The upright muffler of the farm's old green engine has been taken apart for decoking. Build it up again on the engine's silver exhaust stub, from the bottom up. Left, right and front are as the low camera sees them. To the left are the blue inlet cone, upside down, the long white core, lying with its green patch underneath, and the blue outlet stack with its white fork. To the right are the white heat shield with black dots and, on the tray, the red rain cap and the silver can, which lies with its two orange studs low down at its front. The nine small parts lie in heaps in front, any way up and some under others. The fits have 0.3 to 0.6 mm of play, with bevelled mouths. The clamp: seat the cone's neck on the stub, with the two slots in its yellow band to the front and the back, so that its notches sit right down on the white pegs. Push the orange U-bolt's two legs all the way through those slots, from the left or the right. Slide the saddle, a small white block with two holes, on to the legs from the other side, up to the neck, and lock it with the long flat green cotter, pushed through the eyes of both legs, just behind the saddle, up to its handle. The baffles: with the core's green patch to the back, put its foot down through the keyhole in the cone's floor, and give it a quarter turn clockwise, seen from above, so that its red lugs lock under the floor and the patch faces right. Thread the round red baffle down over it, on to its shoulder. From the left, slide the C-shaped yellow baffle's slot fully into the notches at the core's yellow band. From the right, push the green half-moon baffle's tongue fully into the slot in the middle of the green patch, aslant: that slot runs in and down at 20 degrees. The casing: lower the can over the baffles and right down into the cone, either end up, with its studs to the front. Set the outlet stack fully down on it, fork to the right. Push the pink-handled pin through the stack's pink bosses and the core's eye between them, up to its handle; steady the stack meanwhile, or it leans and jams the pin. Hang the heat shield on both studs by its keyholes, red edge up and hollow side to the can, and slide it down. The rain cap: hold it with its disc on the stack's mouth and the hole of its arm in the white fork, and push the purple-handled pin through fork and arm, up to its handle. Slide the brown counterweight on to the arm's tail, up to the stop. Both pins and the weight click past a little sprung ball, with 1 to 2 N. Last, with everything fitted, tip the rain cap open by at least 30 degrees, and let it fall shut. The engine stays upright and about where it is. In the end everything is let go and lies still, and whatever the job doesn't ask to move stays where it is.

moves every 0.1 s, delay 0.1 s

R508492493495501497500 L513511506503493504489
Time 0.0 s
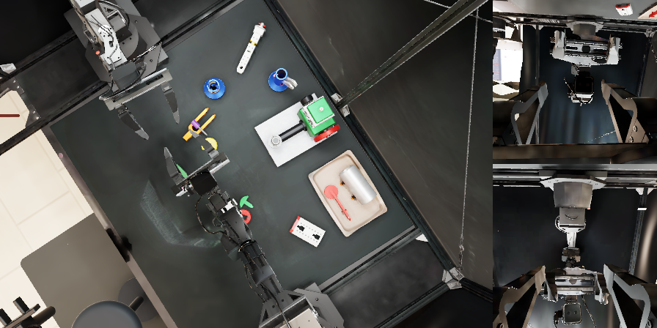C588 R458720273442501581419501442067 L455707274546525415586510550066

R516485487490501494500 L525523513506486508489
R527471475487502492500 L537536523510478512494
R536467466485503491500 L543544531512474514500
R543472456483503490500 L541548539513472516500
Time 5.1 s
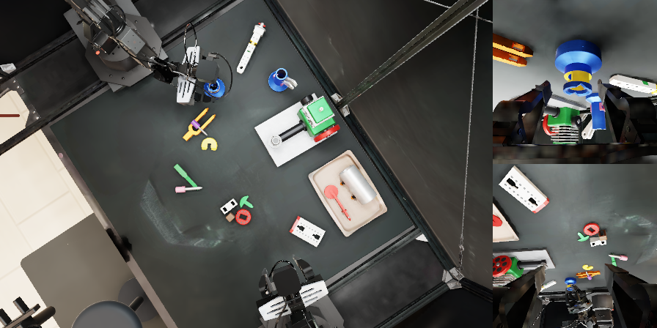C588 R519720200477582553408500460067 L481758311563577488515503599056

L500500501500499500460
L500500500500500500460
L500500499500501500468
L500500499500500500467
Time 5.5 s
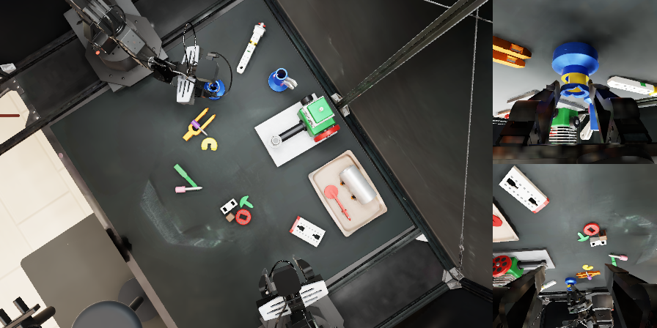C588 R519720200477582553408500460067 L481758312563577489514503599033

L500500500500500500467
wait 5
R492493514500499501500 L500493500
R483485528501498503500 L501486500
R477479546503498505500 L501477496497499500490
R474476557504498507500 L503470490494498500490
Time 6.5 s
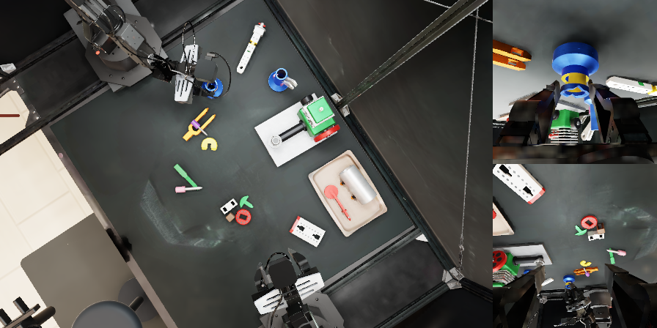C588 R515717206475581552409498459067 L479757312562578489516501599033

R476478566505499507500 L501473470483495504490
R479481570505500507500 L498478453474493508490
R485486568505501507500 L498479435465490511490
R488488565506502506500 L500476424460489511490
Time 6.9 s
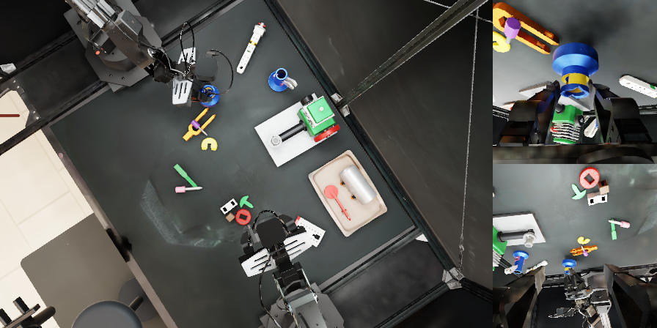C588 R506711231467577555410493457067 L477750301555580475505527596033

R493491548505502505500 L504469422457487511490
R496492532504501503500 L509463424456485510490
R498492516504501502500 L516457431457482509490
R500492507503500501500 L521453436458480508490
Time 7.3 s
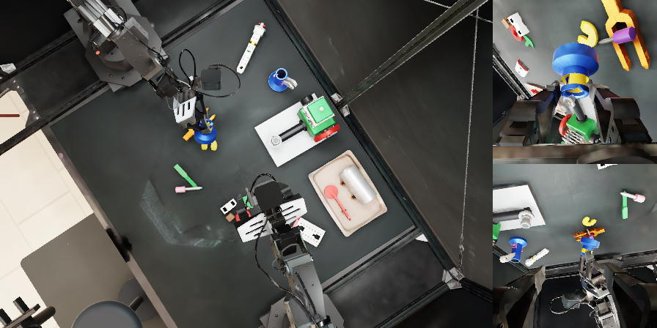C588 R504711245466574558409490459067 L478741276550568447481568570018

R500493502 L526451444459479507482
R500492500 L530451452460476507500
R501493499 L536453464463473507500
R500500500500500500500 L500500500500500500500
